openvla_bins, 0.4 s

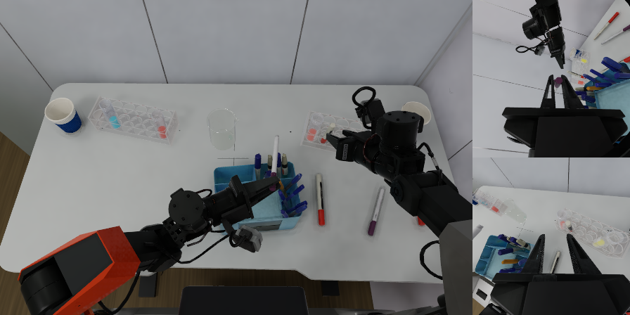R 229 -47 769, -37 -40 84, 93 -19 31, 38. L 72 49 667, 92 -39 10, 18 61 77, 13. Camera 853, -1 -45 -89

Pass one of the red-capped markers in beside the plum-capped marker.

140 126 151 168 165 123 97 121 120 120 77 131 101 0
